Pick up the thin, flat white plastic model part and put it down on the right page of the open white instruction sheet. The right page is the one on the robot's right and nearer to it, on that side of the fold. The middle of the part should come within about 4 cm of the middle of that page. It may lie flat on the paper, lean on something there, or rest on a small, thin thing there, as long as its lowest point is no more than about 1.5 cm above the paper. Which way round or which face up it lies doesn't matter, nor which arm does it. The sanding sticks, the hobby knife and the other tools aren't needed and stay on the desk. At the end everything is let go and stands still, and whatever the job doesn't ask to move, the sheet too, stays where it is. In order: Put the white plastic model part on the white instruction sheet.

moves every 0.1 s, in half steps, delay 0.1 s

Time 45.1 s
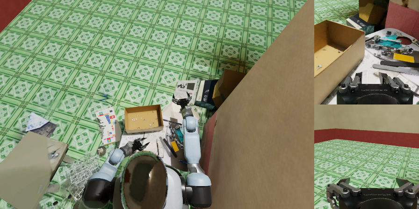C565 R542778407484526595599498517104e558779246 L484818320564560548561499421039e399762201

hold
hold
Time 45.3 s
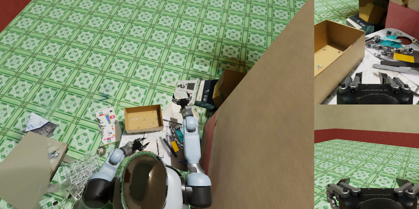C565 R542778407484526595599498517104e558779246 L484818320564560548561499421039e399762201

hold
hold
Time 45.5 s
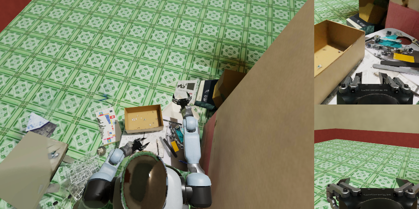C565 R542778407484526595599498517104e558779246 L484818320563560548561499421039e399762201

hold
hold
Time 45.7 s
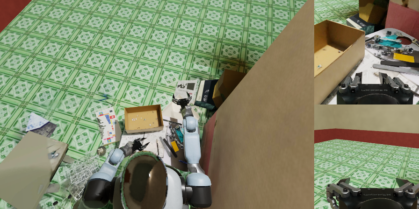C565 R542778407484526595599498517104e558779246 L484818320563560548561499421039e399762201

hold
hold
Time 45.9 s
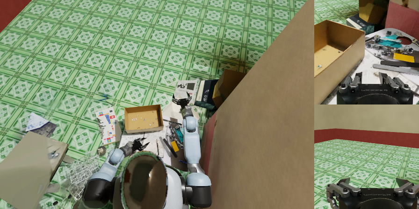C565 R542778407484526595599498517104e558779246 L483818320563560548561499421039e399762201

done
